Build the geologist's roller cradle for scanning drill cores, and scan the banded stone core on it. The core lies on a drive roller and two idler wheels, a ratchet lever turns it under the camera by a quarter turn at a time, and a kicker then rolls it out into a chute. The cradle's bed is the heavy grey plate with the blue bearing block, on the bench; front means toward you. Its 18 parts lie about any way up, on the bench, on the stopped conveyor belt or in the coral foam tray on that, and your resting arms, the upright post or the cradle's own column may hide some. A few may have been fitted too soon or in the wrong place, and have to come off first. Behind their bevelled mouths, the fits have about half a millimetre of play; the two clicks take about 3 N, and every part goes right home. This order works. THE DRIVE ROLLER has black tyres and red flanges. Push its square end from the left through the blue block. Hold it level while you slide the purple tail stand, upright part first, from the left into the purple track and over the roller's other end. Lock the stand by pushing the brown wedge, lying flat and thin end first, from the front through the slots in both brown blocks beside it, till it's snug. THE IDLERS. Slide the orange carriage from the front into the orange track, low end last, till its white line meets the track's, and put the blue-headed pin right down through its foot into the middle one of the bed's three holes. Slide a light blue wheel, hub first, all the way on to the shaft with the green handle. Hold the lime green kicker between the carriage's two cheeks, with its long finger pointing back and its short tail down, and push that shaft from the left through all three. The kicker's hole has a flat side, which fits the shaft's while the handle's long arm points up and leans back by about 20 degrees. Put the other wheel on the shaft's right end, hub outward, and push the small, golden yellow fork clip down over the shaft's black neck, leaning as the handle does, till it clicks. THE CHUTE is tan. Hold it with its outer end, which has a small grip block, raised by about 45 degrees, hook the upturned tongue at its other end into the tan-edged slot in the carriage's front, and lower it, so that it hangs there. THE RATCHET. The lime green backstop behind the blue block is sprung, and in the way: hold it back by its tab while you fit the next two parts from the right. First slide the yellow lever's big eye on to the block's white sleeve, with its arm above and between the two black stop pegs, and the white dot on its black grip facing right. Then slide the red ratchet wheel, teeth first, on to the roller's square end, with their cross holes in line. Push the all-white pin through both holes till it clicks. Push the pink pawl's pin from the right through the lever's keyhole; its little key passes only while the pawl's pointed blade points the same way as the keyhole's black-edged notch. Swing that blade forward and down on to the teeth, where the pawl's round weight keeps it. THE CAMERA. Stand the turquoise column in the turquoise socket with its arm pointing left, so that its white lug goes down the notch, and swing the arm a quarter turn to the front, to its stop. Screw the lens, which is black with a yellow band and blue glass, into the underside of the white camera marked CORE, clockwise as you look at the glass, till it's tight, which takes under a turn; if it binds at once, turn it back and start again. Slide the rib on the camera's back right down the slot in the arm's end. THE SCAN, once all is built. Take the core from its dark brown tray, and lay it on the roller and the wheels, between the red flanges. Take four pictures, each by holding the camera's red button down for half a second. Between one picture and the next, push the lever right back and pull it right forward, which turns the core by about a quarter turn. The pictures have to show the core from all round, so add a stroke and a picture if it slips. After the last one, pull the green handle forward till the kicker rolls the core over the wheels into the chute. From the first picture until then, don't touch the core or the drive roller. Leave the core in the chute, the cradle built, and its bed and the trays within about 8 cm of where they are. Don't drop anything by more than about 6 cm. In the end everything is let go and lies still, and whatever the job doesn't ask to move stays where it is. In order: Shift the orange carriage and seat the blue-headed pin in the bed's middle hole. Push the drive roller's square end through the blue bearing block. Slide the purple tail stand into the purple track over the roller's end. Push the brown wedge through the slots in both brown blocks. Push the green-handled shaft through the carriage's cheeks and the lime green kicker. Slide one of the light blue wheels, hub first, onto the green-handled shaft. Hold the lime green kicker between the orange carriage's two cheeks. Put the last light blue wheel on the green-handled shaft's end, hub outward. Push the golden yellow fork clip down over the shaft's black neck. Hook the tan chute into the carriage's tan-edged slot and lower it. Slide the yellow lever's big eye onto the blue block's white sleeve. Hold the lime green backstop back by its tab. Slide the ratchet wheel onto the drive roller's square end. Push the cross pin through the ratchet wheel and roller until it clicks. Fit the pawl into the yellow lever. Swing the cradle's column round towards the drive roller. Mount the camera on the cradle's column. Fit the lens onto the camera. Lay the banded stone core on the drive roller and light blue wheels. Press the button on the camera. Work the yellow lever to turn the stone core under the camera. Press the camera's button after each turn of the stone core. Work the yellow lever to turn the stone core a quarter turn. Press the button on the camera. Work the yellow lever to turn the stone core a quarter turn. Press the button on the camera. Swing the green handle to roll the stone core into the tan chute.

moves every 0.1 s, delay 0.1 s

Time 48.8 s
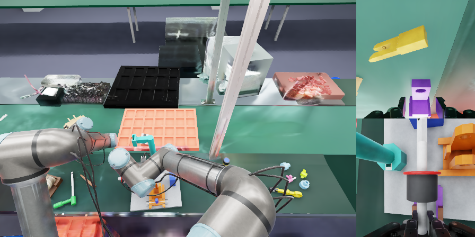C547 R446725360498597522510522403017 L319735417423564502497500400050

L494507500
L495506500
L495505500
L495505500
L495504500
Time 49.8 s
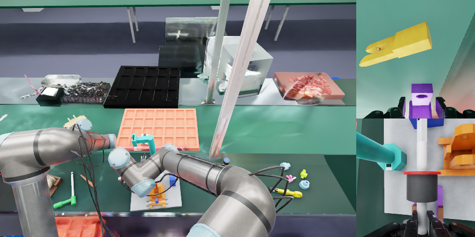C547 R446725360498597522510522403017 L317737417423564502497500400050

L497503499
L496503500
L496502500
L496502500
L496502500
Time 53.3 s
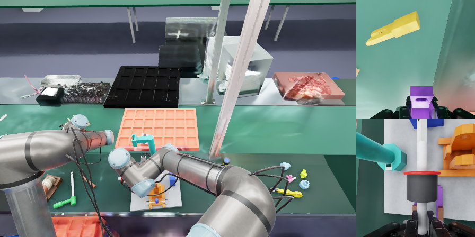C547 R446725360498597522510522403017 L319730414427569502498500400030

L517494490500500493490
L519496489500500492490
L521497488500499491490
L522497487501499491490
L522497487501499491490
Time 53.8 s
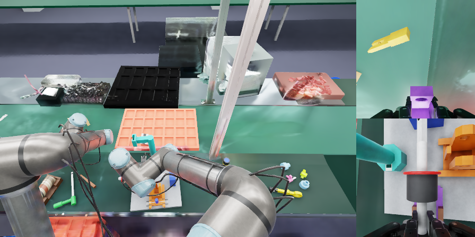C547 R446725360498597522510522403017 L324729411433574502498501400030

R500500499 L522498487501500491490
L522498487501500491490
L522498487500500491490
L523498487500500491490
L523498487500499490490
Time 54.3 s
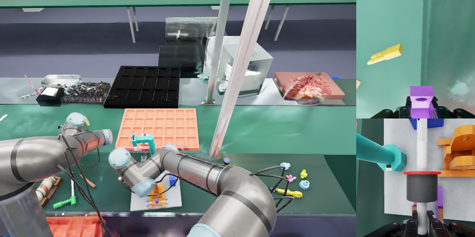C547 R446725360498597522510522403017 L331729408440580503498502400030

L523498487500499490490
L523498487501499490490
R500499500 L522498487501500491490
L522498487501500491490
L522499487501500491490
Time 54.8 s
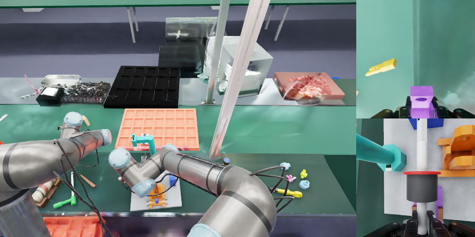C547 R446725360498597522510522403017 L338729404449586503499503400030

L523499487500500491490
L523499487500499491490
L523498487500499491490
L523498486500499490490
L522498487500499490490
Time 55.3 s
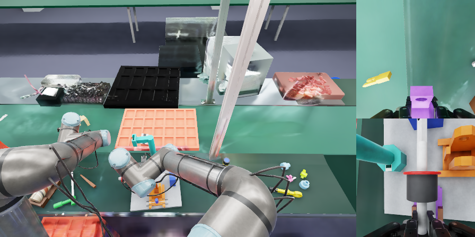C547 R446725360498597522510522403017 L345729400457590503500503400030

R500500500 L522498487500500490490
L522498486501500491490
L522498486501500491490
L522499486501499491490
L522499486500499491490
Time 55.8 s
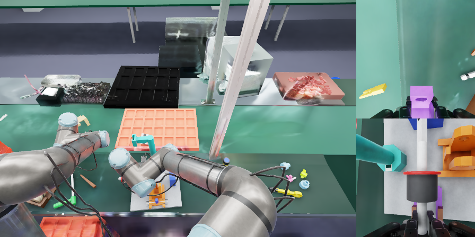C547 R446725360498597522510522403017 L351728397466594504500504400030

L522499486500499491490
L522498487500499491490
R501500500 L522498487500499491490
L522498487500499490490
L522498486500499490490
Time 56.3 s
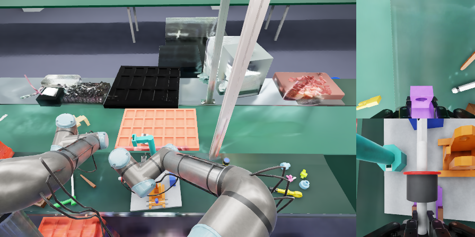C547 R446725360498597522510522403017 L359728393476597504502504400030

L522498486500500490490
L522498486500500490490
L522498486500500491490
L522498486500499491490
L522499486500499491490
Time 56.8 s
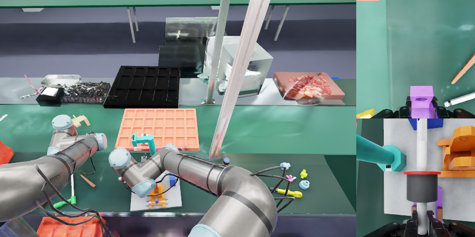C547 R447725360498597522510522403017 L365728389485599504503504400030

L522499486500499491490
L522499486500499491490
L522498486500499491490
R500500500 L522498486500499490490
L522498487500499490490
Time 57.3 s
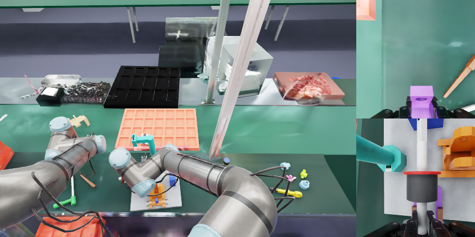C547 R447725360498597522510522403017 L372728386495600504504504400030

L522498487500499490490
R500500499 L522498487500500491490
L522498486500500491490
L522498486500500491490
R501500499 L522498486500499491490
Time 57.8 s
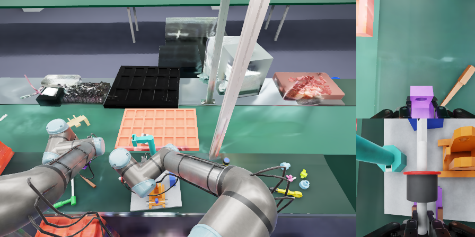C547 R447725360498597522510522403017 L378727382504600504505504400030

L522498486500499491490
L522498486500499491490
L522498487500499491490
L522498487500499490490
L522499487500499490490
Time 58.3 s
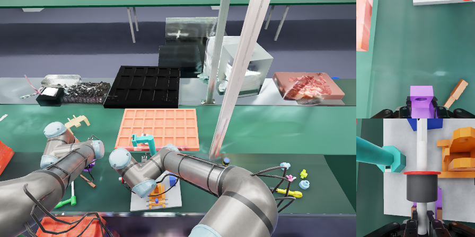C547 R447725360498597522510522403017 L385727378514599505506504400030

L522499486500499490490
L522498486500499491490
L522498486500500491490
L522498486500500491490
L522498486500500491490
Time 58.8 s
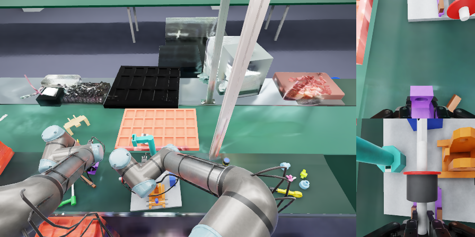C547 R447725360498597522510522403017 L392727375523597505507504400030

L522498486500500491490
L522498486500499490490
L522498486500499490490
L522498487500499490490
L522498487500499491490
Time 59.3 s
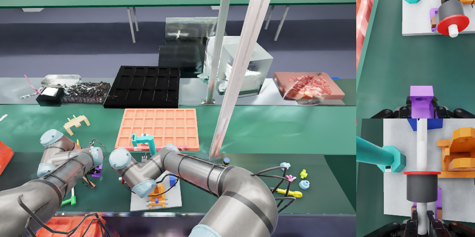C547 R447725360498597522510522403017 L399727371533594505508503400030

L522498487500499491490
L522498487500499491490
R501500500 L522498487500500491490
L522498487500500491490
L522498487500500491490
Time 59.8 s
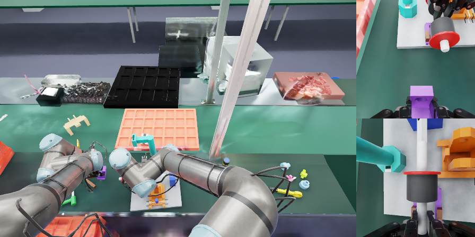C547 R447725360498597522510522403017 L405726368541591506508502400030

L522498487500500490490
L522498487500499490490
L521498487500499491490
L520498488500499491490
L516498490500500493490
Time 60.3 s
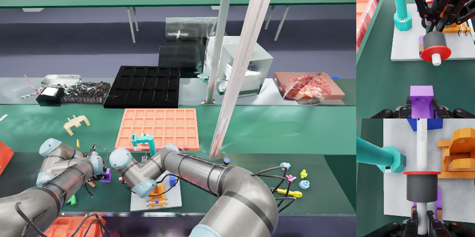C547 R447725360498597522510522403017 L412726364549587506509502400030

L515498491500500493490
L514498492500500494490
L513498492500500494490
L513498492500500495490
L512498493500500495490
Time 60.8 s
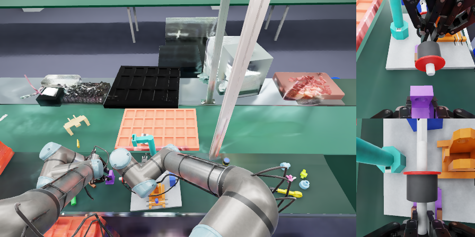C547 R447725360498597522510522403017 L416726362555583506509501400030

L511498493500500495490
L511499494500500496490
L510499494500500496490
L509499495500500497490
L508499495500500497490
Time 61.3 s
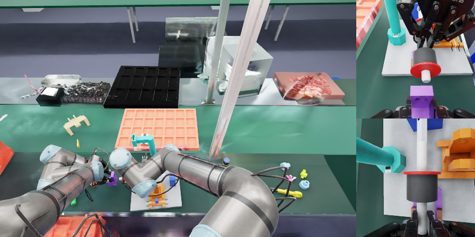C547 R447725360498597522510522403017 L419725360559581506509501400030

L507499496
L506499496500499497490
L506499497
L505498497
L505498497500500498490
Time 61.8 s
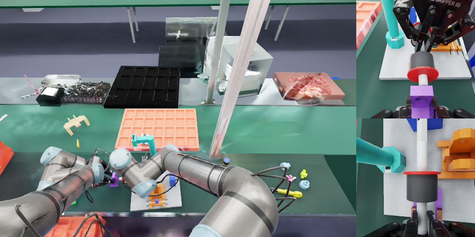C547 R447725360498597522510522403017 L421725359561579506510500400030

L504499498
L505499498
L504499498500500498490
L504499497
L504499497
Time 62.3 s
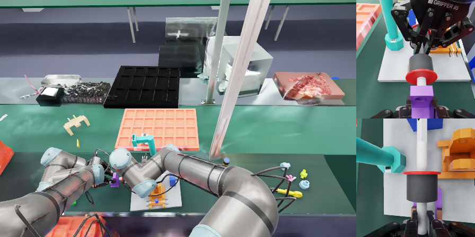C547 R447725360498597522510522403017 L422725358562578506510500400030

L504499497500500498490
L504499497
L504499498
L504499498500500498490
L503499499
